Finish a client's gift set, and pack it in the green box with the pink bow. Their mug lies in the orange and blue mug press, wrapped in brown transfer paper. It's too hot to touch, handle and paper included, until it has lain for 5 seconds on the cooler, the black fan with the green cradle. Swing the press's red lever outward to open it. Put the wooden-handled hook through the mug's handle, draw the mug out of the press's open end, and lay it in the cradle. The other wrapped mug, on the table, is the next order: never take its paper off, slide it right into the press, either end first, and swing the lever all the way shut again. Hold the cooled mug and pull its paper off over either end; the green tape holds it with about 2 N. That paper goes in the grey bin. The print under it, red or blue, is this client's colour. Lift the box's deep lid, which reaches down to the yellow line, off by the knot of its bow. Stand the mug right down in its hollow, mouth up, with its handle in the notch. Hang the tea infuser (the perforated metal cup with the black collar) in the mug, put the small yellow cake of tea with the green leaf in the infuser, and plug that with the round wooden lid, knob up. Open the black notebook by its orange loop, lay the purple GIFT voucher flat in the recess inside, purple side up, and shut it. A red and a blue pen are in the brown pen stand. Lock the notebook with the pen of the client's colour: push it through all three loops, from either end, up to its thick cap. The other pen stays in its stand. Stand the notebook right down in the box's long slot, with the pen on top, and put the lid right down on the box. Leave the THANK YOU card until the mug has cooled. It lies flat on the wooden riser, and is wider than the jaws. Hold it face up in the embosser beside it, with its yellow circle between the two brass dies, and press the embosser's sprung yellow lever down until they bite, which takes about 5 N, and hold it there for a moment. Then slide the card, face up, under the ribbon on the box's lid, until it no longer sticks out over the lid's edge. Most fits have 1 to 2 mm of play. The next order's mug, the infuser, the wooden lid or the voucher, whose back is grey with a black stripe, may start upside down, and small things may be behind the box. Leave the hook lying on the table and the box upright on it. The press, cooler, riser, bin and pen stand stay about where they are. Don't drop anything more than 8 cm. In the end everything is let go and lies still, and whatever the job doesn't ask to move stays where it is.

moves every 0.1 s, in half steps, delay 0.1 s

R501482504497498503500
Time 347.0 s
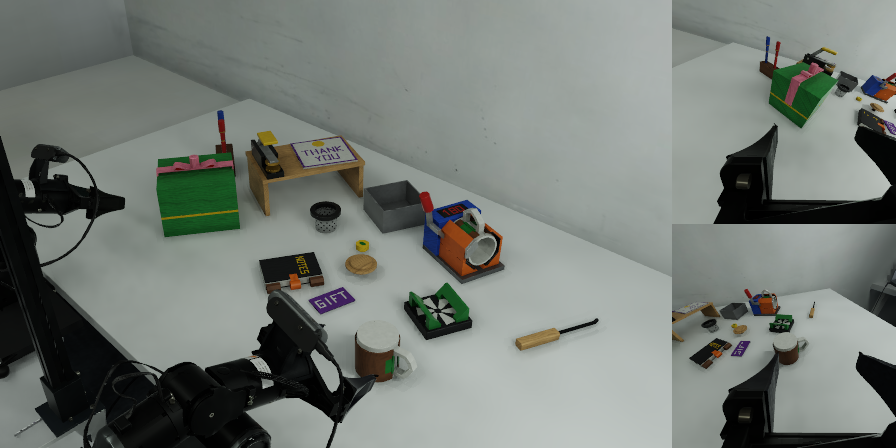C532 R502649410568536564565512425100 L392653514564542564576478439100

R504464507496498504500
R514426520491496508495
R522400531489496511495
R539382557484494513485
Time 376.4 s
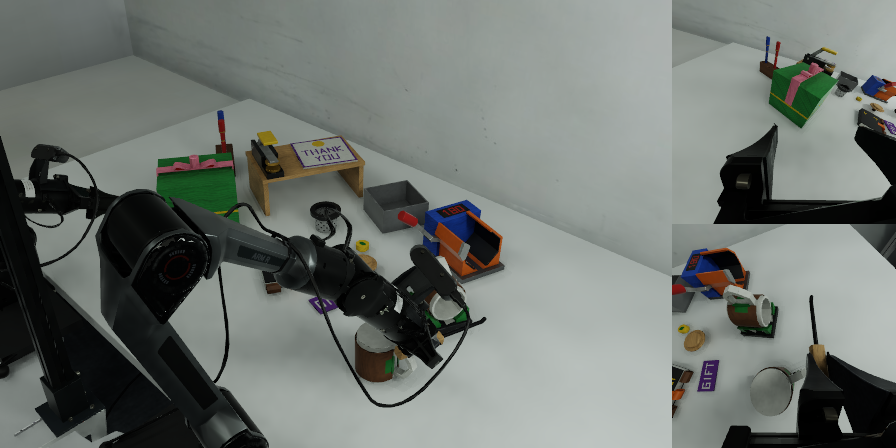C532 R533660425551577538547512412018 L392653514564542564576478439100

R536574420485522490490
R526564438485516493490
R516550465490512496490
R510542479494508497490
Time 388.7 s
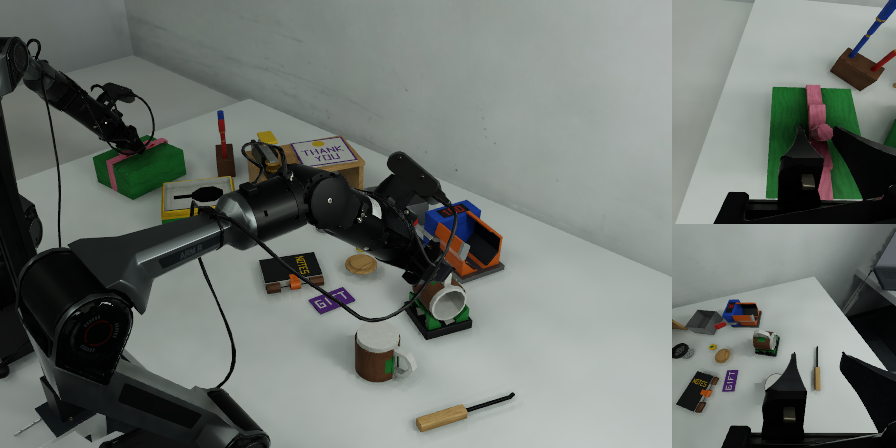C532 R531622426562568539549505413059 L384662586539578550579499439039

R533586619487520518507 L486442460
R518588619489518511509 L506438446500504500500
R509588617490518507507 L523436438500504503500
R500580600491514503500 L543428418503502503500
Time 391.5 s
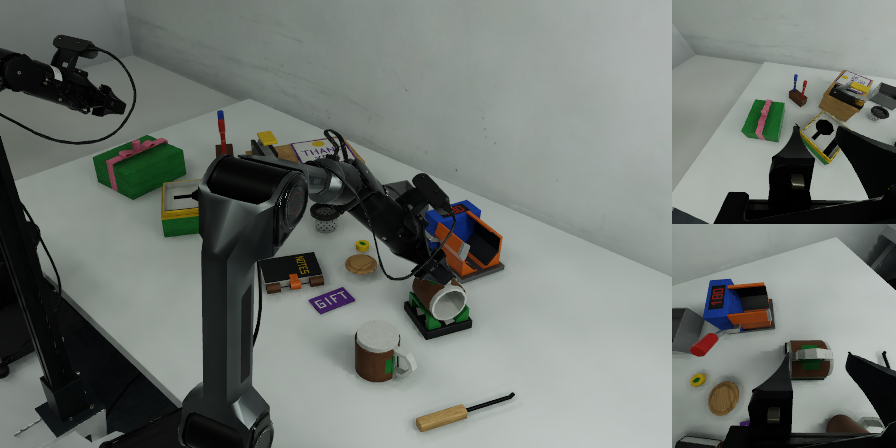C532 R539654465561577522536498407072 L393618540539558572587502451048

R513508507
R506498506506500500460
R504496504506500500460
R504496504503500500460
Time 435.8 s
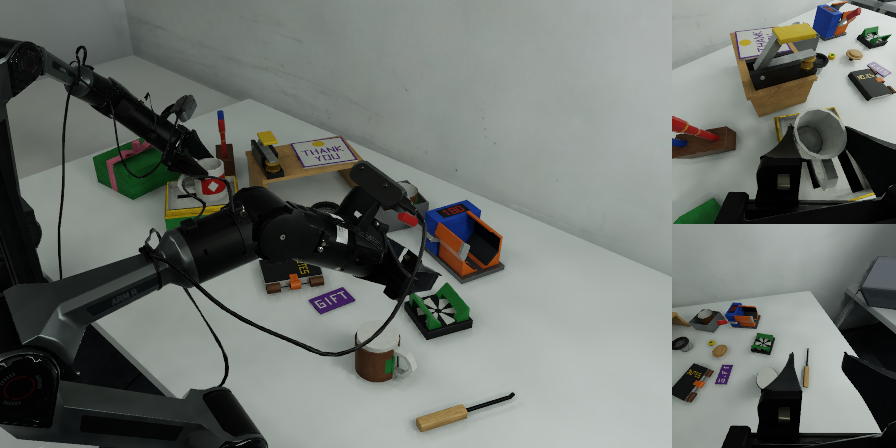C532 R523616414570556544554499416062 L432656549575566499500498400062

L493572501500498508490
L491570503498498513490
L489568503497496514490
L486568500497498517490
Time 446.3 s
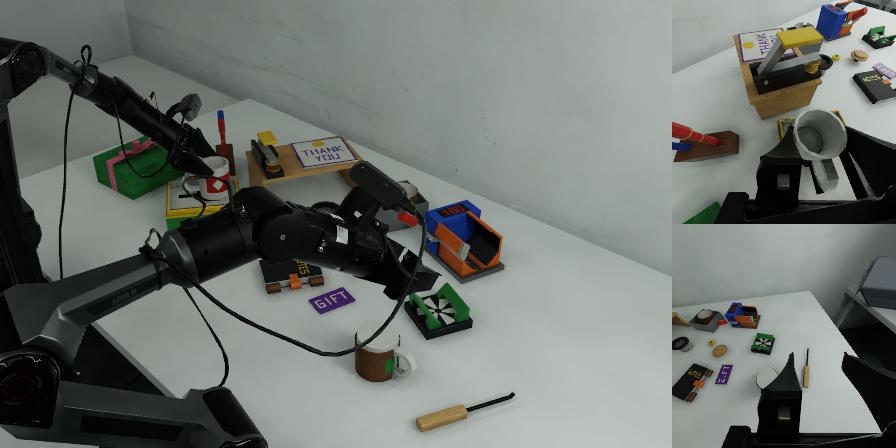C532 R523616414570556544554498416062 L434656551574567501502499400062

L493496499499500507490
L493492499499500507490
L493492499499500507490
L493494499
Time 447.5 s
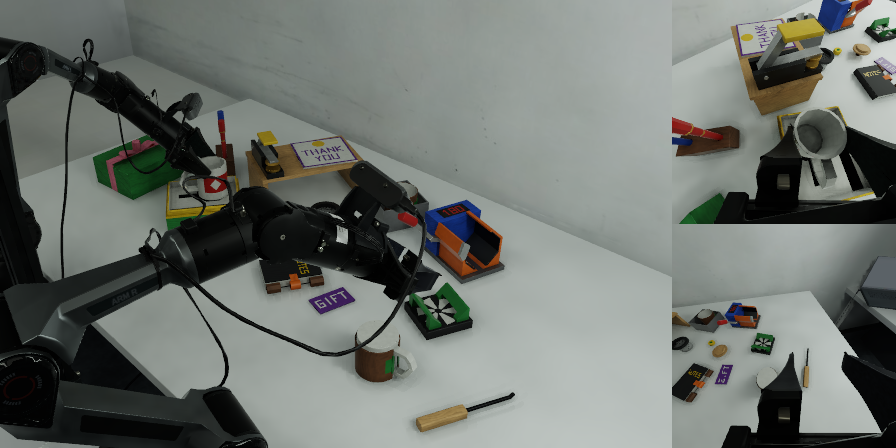C532 R523616414570556544554498416062 L433656551570571500502499400062

L501496501
L501496501
L503496500
L501496501
L501496501
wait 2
L501496499
L501496499
L501494499501502501490
L501494499
L503492497500502503490
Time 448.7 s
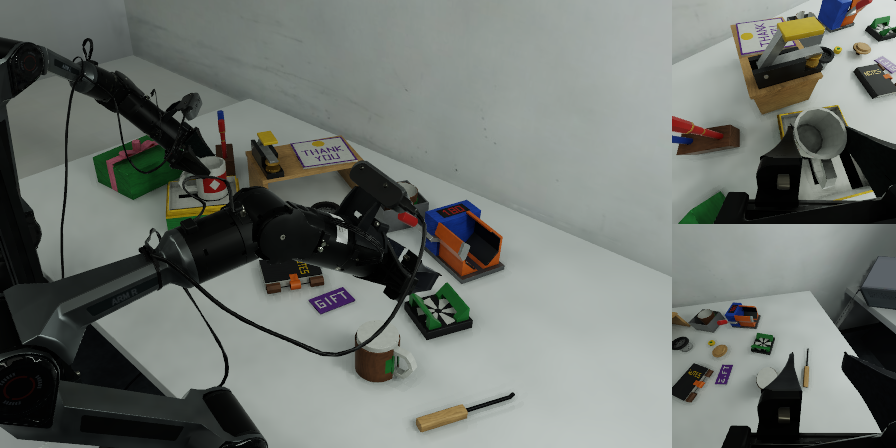C532 R523616414570556544554498416062 L432657550569572500501499400062

L506488500
L507486499501500501490
L507486499503502503490
L507486499501502504490
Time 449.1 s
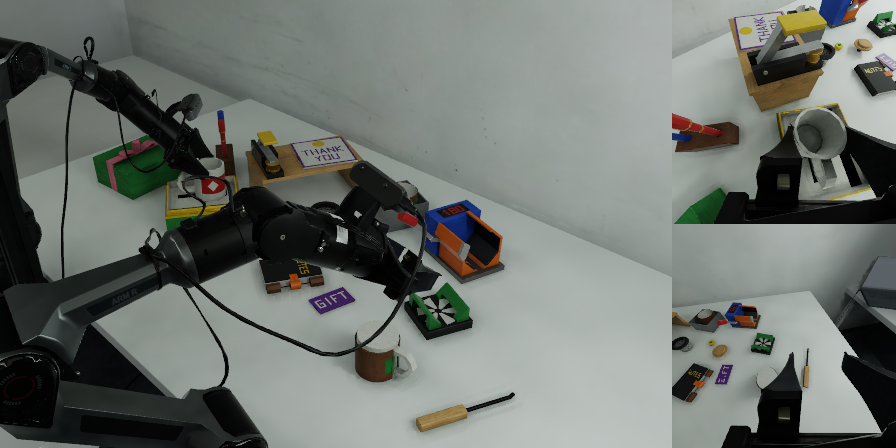C532 R523616414570556544554498416062 L432657550568574500502498400062

L508486500503502506490
L510486499
L510486499
L508488500
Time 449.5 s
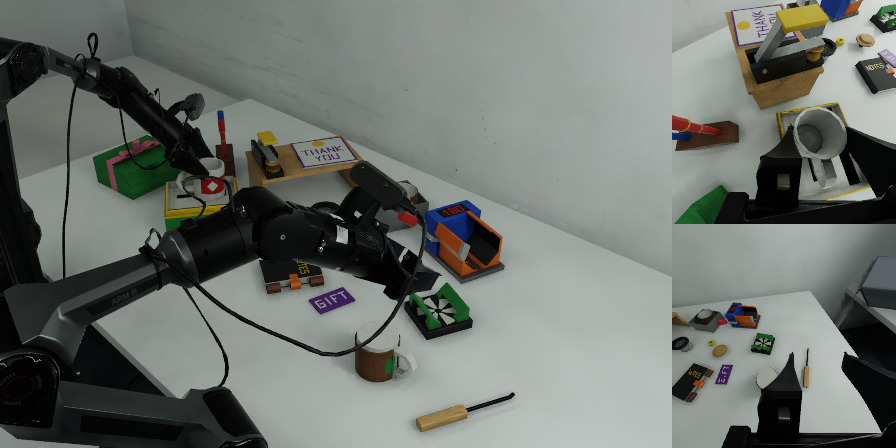C532 R523616414570556544554498416062 L432657550565576499501498400062

L508490500
L508492500
L508494500
L507496501
L507496501
L507496501
L507496501
L507496501
L507496501
L506496500
L506496500
L504498499
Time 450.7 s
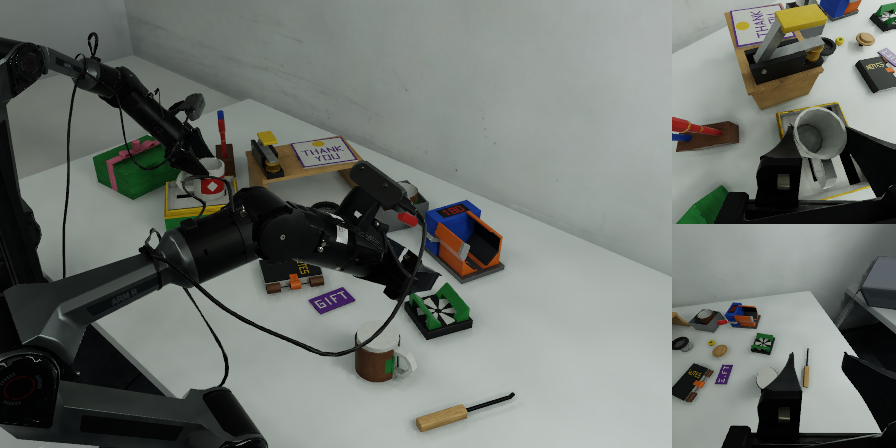C532 R523616414570556544554498416062 L432657550565576499501498400062

L504498499
L504498499
hold
hold
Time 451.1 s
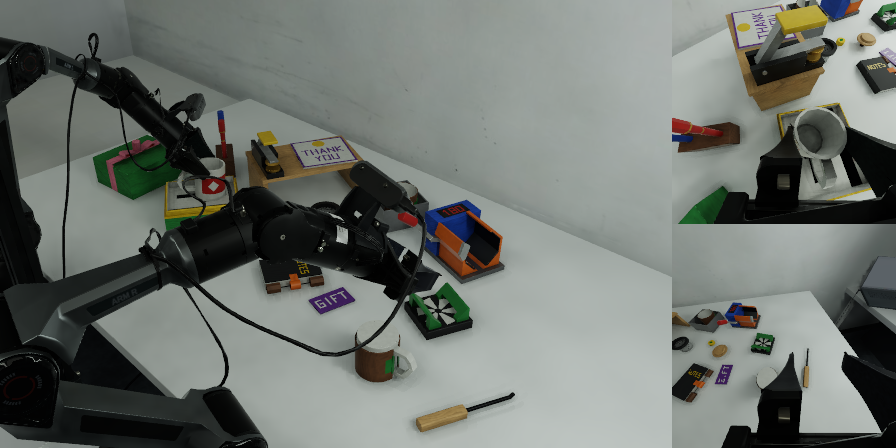C532 R523616414570556544554498416062 L432657551565576500501499400062

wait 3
L501498501499498501490
L503498500
L503500500500496500490
hold
hold
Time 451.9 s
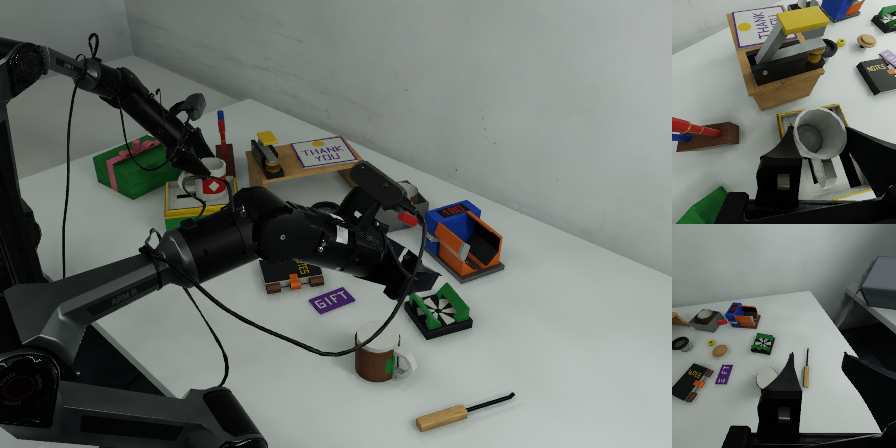C532 R523616414570556544554498416062 L432657550565576500502498400062

L503500497
L503502497
L503504497
L501506499
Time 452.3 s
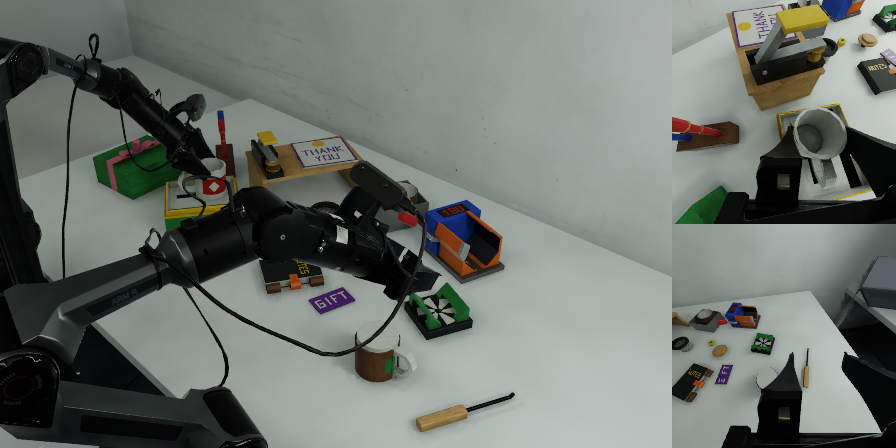C532 R523616414570556544554498416062 L432657550565576501502499400062

L501506499
L503508500
L503510500
L501510499
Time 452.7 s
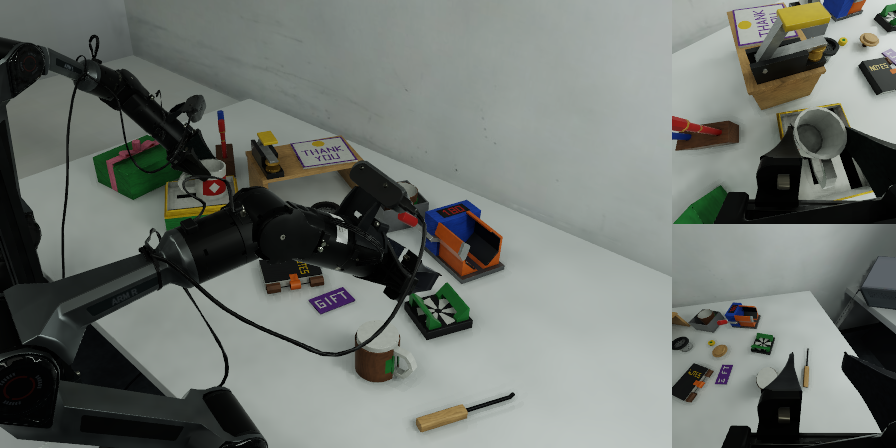C532 R523616414570556544554498416062 L432658550565576501503499400062

L501508499
L501508499
L501508501
L501508501
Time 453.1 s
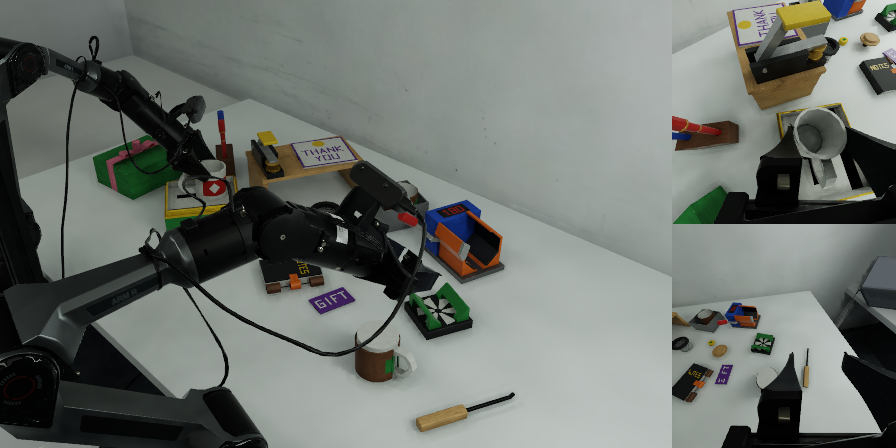C532 R523616414570556544554498416062 L432658550565576501503499400062

L500506500
L500504500
hold
hold
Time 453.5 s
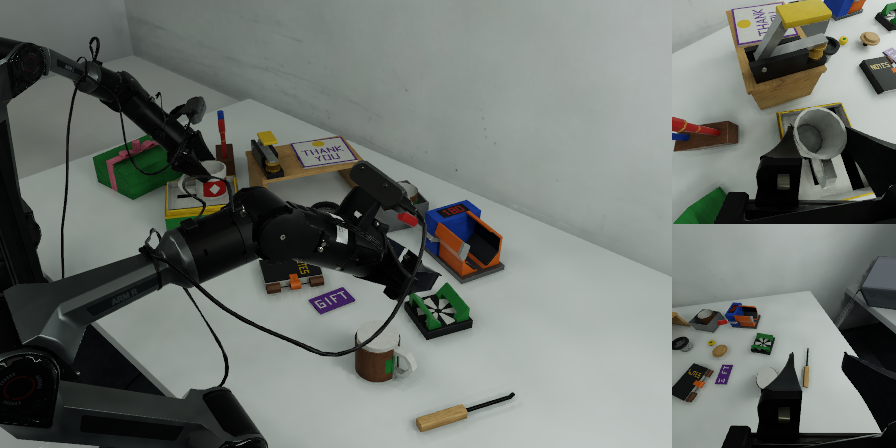C532 R523616414570556544554498416062 L432659550565576501503499400062

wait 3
L500500500499500499490
L500502500
L499502501500500497490
hold
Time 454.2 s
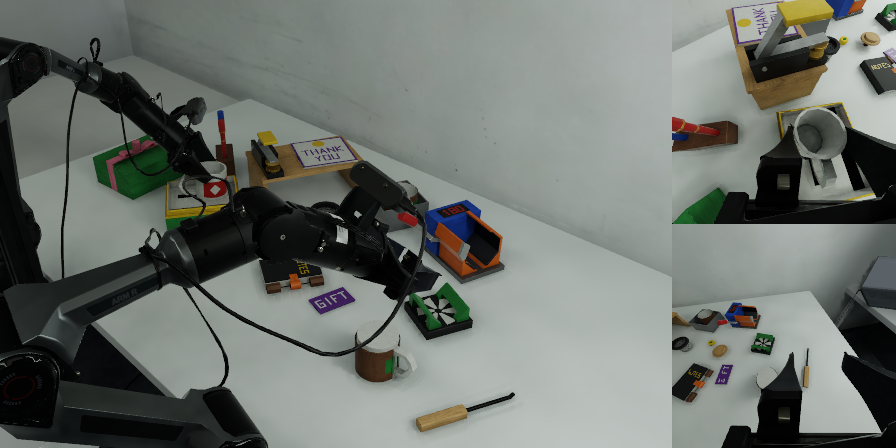C532 R523616414570556544554498416062 L433659550565576501503499400062

L497502500500500497490
L497502500499500496490
hold
L497502500501500496490
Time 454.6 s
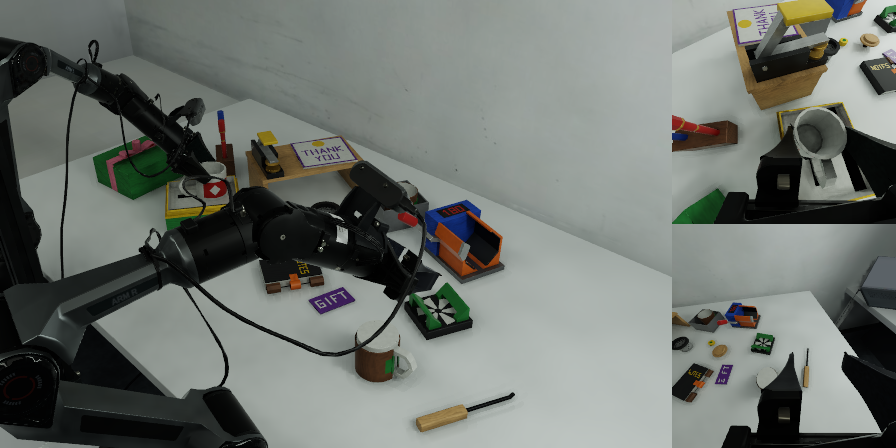C532 R523616414570556544554498416062 L432659551567575501503499400062

hold
L497502497
L499502499500500497490
L497502500
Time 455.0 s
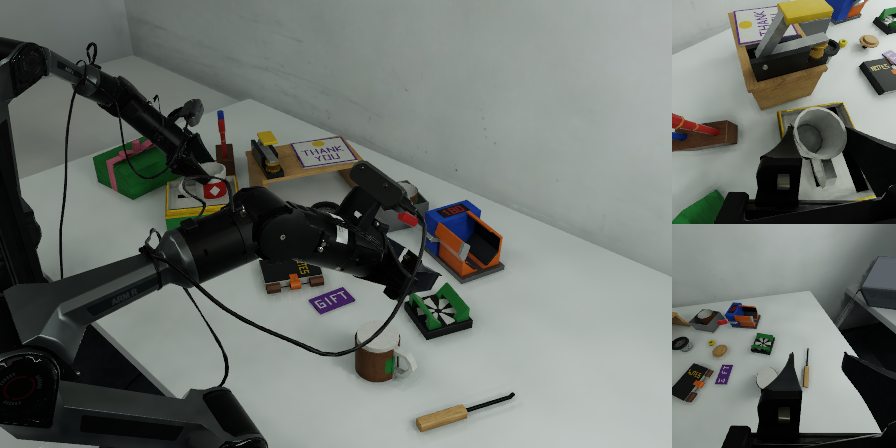C532 R523616414570556544554498416062 L432660551568573501503499400062

L497502500500500497490
L497504500
L497506497501500496490
L496508499
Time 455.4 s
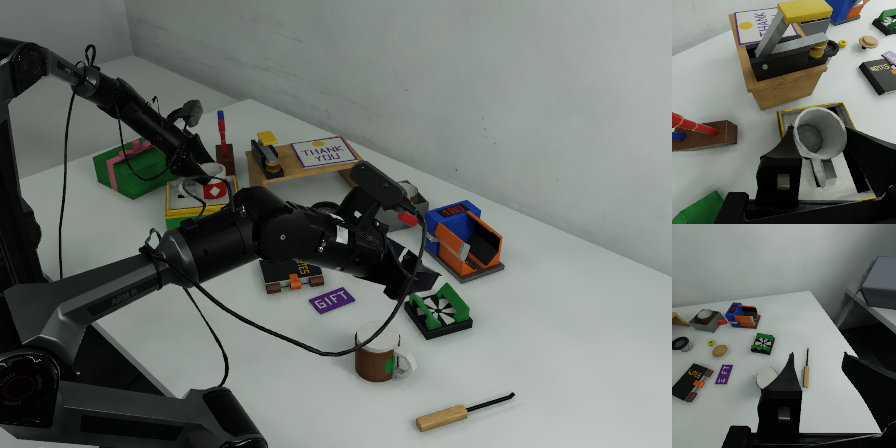C532 R523616414570556544554498416062 L432660550569572501503499400062

L497508500
L497508500500500497490
L497512500
L497514500
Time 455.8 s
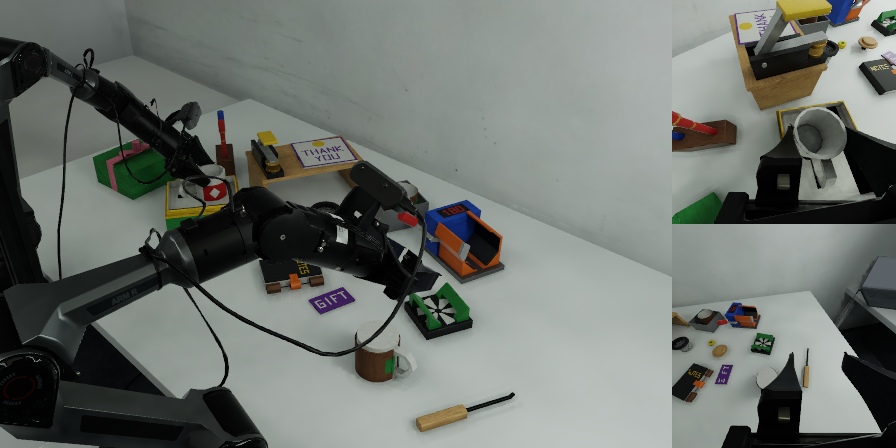C532 R523616414570556544554498416062 L432661550570571502503499400062

L497518500
L497522500
L497524500
L497524500
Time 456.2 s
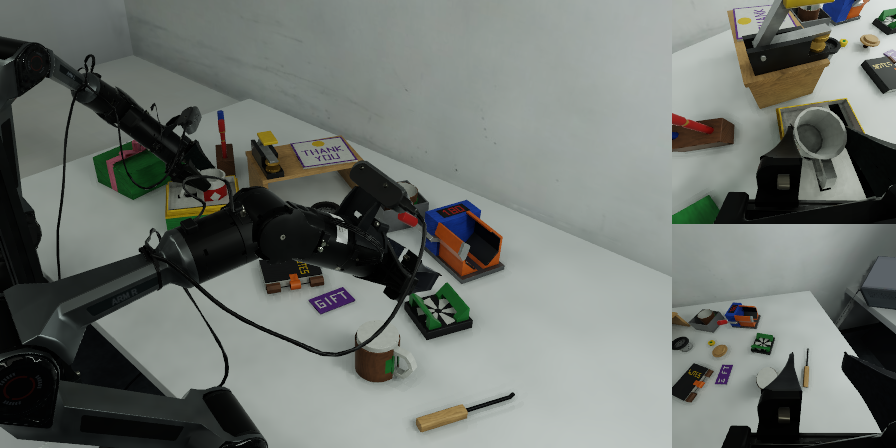C532 R523616414570556544554498416062 L432664550571571502503499400062

L497516500
L496508499
L496504499
L496506499
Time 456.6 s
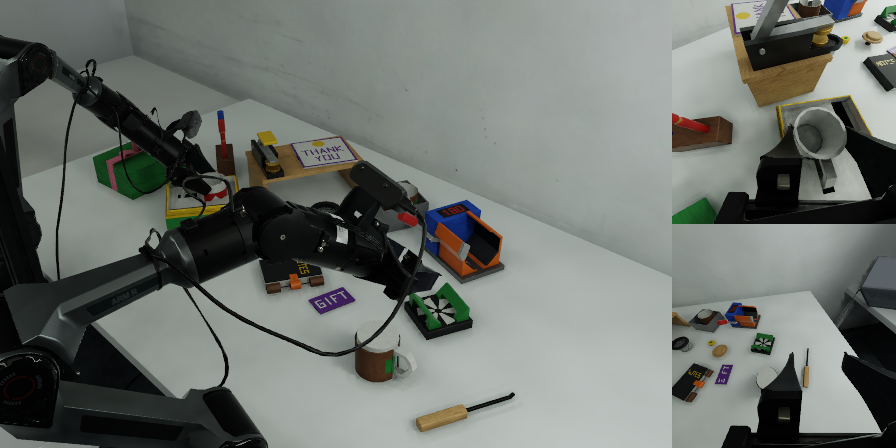C532 R523616414570556544554498416062 L432666550571571502503499400062

L496506499
L496504499
L496504499
L499504499
L499504499
L499504499
L499504499
L499504499
L497504500
L497504500500500500516
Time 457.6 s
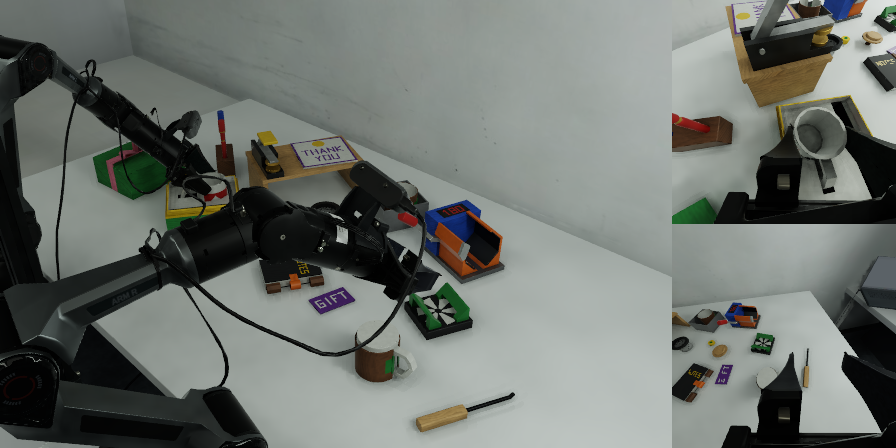C532 R523616414570556544554498416062 L432666550571570502503499400062

L499504499500500500516
L499504499500500500513
L501496501
L503492503
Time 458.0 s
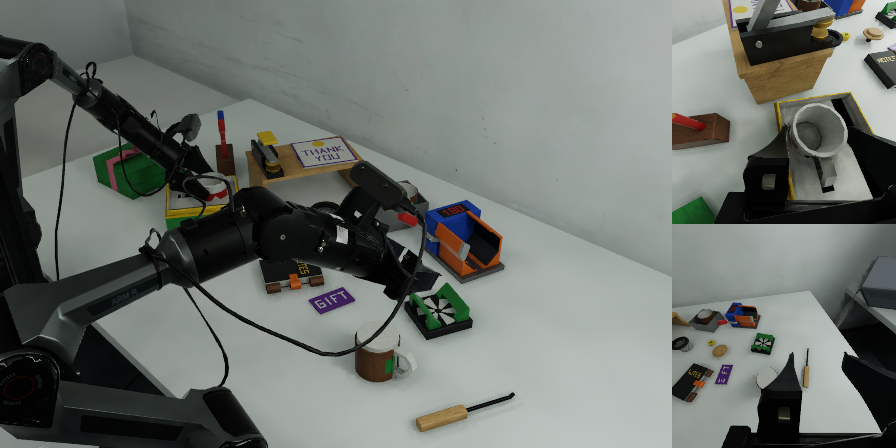C532 R523616414570556544554498416062 L431667550570571501503499400076

L503494503
L504494501
L490480501
L476468501
L463456500
L458450494
L472456480496504501500
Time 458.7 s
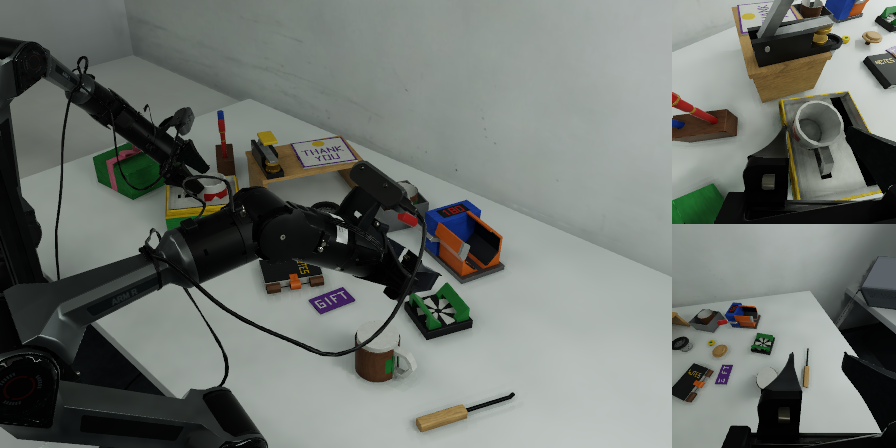C532 R523616414570556544554498416062 L427663551571570503505500400076

L489464469493504501500
L515472446486504505500
L538474424482506510500
L561480393477506517500
